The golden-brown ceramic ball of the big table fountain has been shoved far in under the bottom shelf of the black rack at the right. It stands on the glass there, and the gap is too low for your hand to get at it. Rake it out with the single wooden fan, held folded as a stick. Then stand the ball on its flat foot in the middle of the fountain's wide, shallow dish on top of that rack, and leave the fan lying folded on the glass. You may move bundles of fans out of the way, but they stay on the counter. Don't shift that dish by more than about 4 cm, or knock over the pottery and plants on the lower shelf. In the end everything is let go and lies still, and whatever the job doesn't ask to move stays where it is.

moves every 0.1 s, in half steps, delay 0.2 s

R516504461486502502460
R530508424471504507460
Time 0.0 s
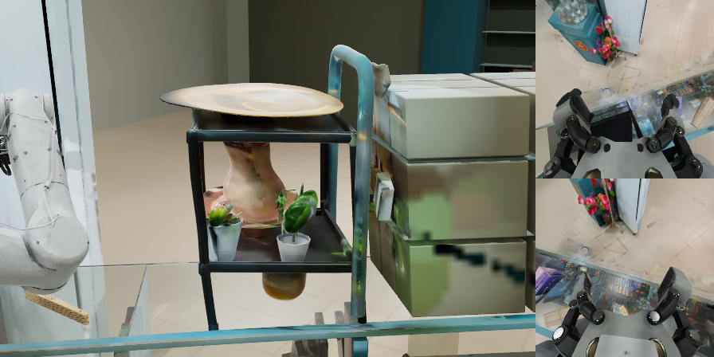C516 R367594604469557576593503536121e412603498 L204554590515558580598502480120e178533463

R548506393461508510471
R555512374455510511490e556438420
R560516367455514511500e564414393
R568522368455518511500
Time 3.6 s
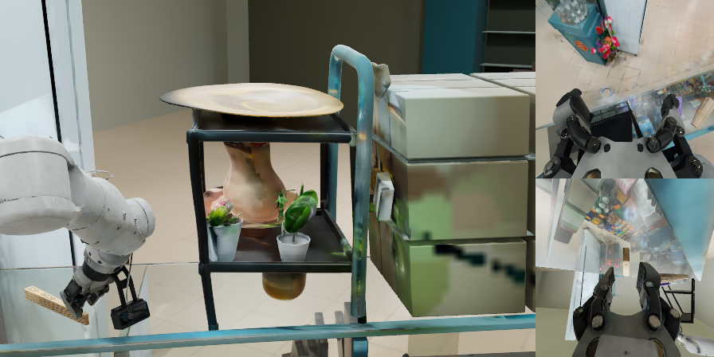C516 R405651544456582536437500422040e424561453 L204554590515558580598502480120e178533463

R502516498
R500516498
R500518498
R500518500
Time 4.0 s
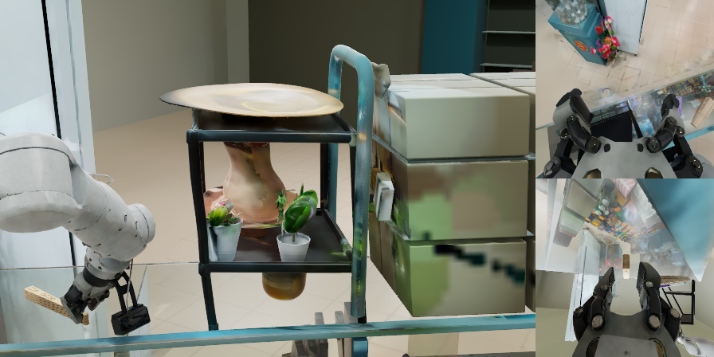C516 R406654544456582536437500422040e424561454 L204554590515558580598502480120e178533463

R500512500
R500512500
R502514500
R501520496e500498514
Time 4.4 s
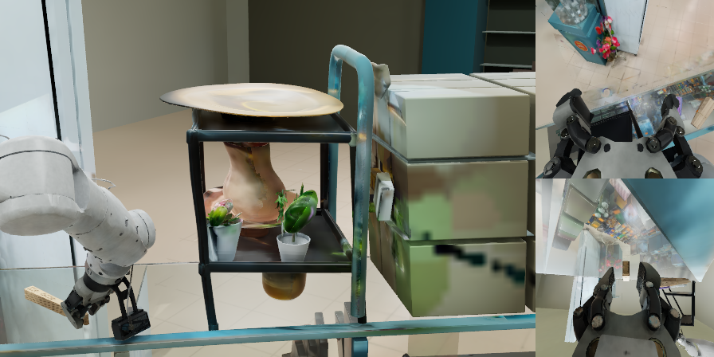C516 R406656544456582536437500422040e424562455 L204554590515558580598502480120e178533463

R500500500500500500500
R500500500500500500500
hold
hold
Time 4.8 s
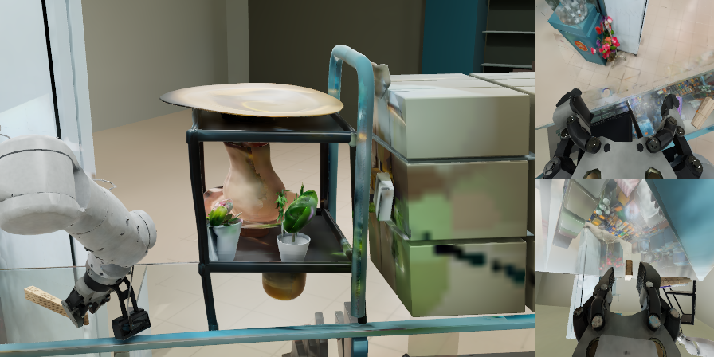C516 R405656545455581538437501423040e424562456 L204554590515558580598502480120e178533463

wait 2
R501500494498500498460
R502498488493498497460
R502498489496498499473
R502498498500500500489
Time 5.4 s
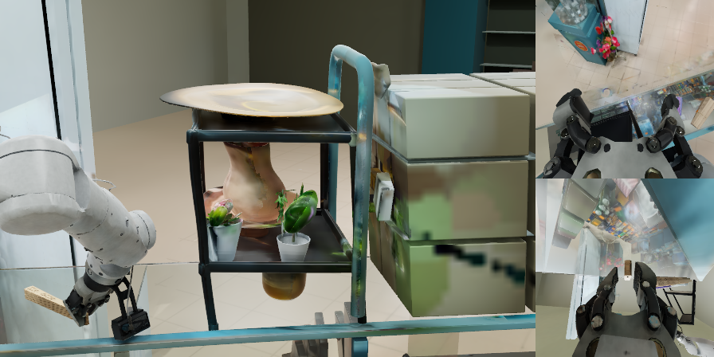C516 R405656544456582537437501422020e424562455 L204554590515558580598502480120e178533463

R504480499500502500489
R506462499500502500489
R528462485501506496490
R550472470501510494490e479448485
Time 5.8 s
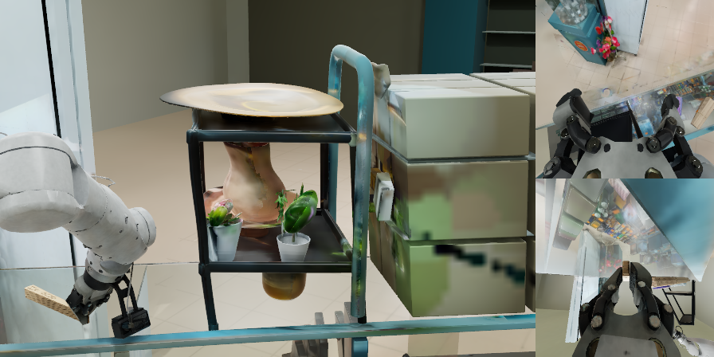C516 R406653543456582536437499423012e423559454 L204554590515558580598502480120e178533463

R586482444498514488490e474440478
R611488423496516485490
R622486412499518484490
R619480410501516484490
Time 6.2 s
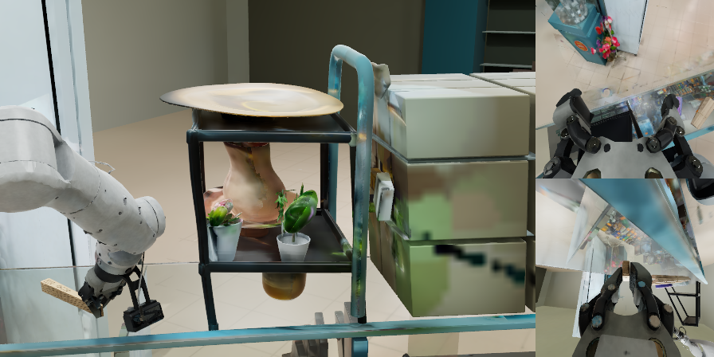C516 R421649534465585539431504428012e419550449 L204554590515558580598502480120e178533463

R617476406503516483490e471462468
R615474407503514483490e472466476
R618482402501514480490
R619486406503514479490
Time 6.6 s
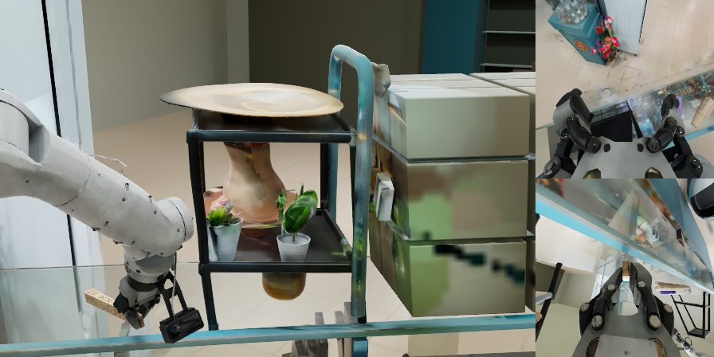C516 R441645518477587543426513434012e415545443 L204554590515558580598502480120e178533463

R619488410504516477490
R621490410506518477490e496502486
R618490412508518476490e502510486
R619494408506518475490
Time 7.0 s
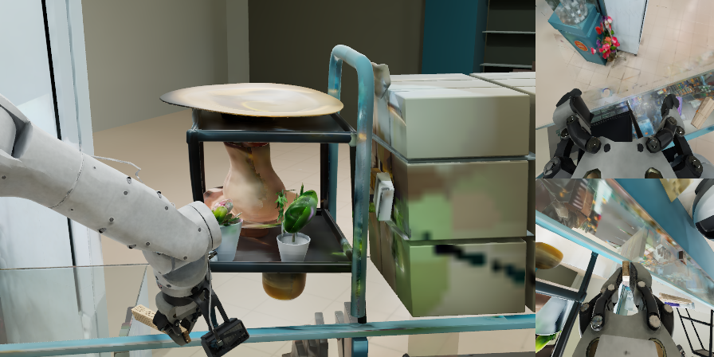C516 R465643500495588547423526442012e413544438 L204554590515558580598502480120e178533463

R607500436510516476490
R599502460513516478490
R592508504517520481490
R592512534521522482490
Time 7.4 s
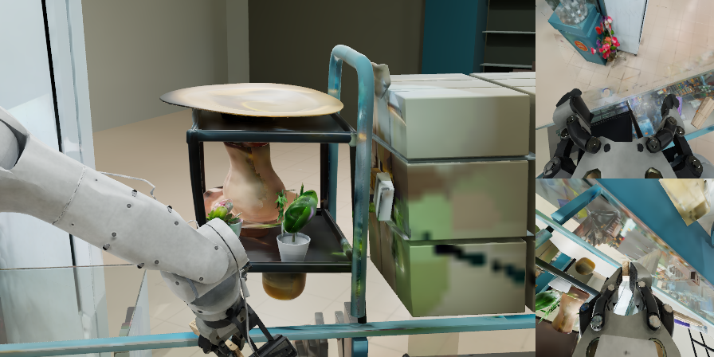C516 R488642485516584552423543453012e414548435 L204554590515558580598502480120e178533463

R593520574528524483490
R600524593529528481490
R596526606531530481490
R592526605530530483490
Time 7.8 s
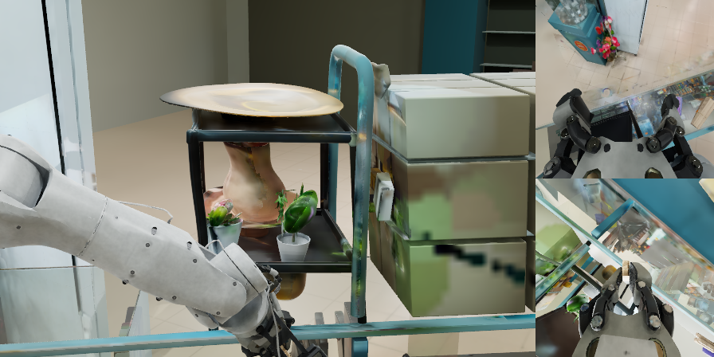C516 R508645493537572559424560475012e420560438 L204554590515558580598502480120e178533463

R575520589526526486490
R562516573520520487490
R534508537511510494490
R510502515
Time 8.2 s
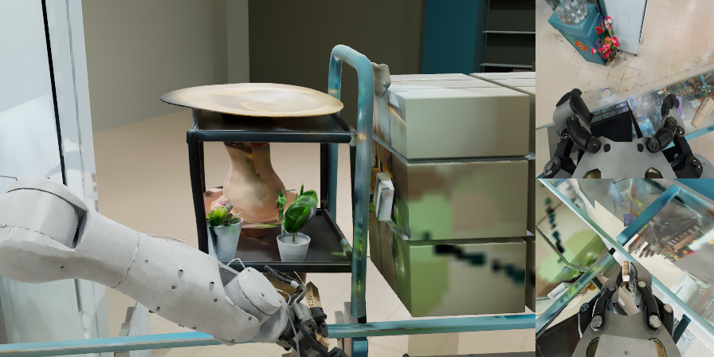C516 R525650512557554562429571503012e426575448 L204554590515558580598502480120e178533463

R504496497
hold
hold
hold
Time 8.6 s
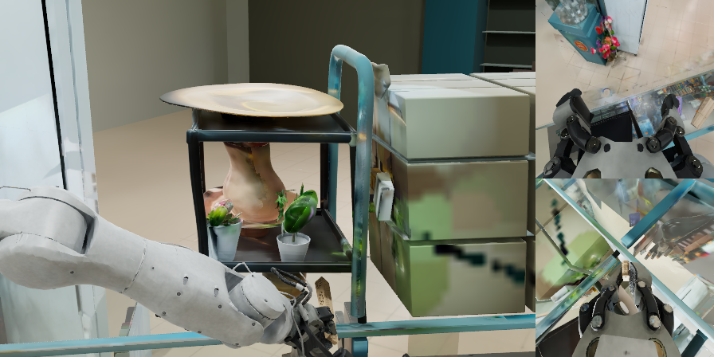C516 R528650516559551562431572507012e427579453 L204554590515558580598502480120e178533463

hold
R502500524
R502502548
R498504575
R498504587
R498504589
R498504587
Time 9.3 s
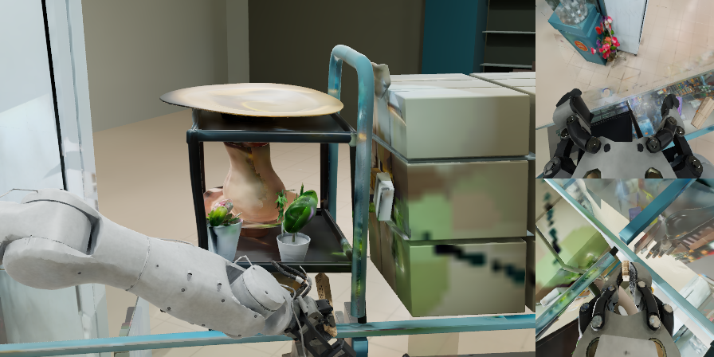C516 R529651525559551562431572507012e427582458 L204554590515558580598502480120e178533463

R486502565500490498490
R471500547500480498490
R454500519500476500490
R439500512500474500490
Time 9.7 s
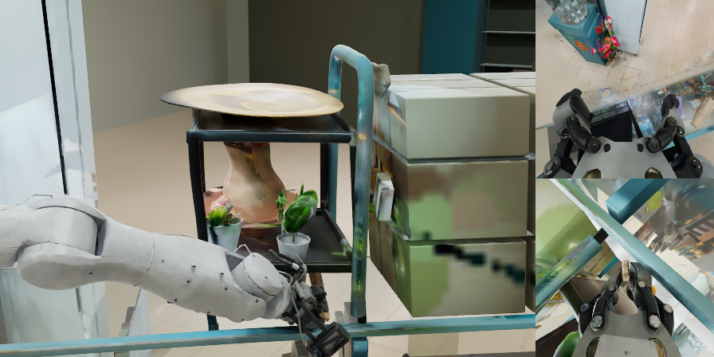C516 R526652540556551565431572503012e426586467 L204554590515558580598502480120e178533463

R432500505500474502490
R430498503502476502490
R429498499502476500490
R428500495500476500490
